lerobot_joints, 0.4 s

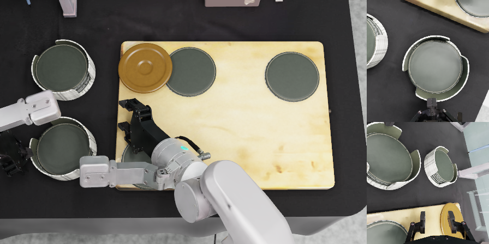R joints 1 44 -31 -116 -26 14 28, 409 -76 70, 61 58 -53, 70 -9 71, 39. L joints -96 43 124 -112 -87 46 8, 340 108 44, 11 -24 -97, -90 -43 0, 0. Camera 157 -201 873, 29 3 -96, 3 -100 -2
{"right_j1.pos": 0.6, "right_j2.pos": 43.6, "right_j3.pos": -30.7, "right_j4.pos": -115.6, "right_j5.pos": -26.2, "right_j6.pos": 13.9, "right_j7.pos": 28.2, "right_grip.pos": 56, "left_j1.pos": -96.0, "left_j2.pos": 42.7, "left_j3.pos": 123.5, "left_j4.pos": -111.7, "left_j5.pos": -87.4, "left_j6.pos": 45.8, "left_j7.pos": 7.9, "left_grip.pos": 0}

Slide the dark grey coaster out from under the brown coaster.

{"right_j1.pos": 4.4, "right_j2.pos": 37.2, "right_j3.pos": -26.6, "right_j4.pos": -112.2, "right_j5.pos": -18.6, "right_j6.pos": 26.6, "right_j7.pos": 32.6, "right_grip.pos": 57, "left_j1.pos": -96.0, "left_j2.pos": 42.7, "left_j3.pos": 123.5, "left_j4.pos": -111.7, "left_j5.pos": -87.4, "left_j6.pos": 45.8, "left_j7.pos": 7.9, "left_grip.pos": 0}
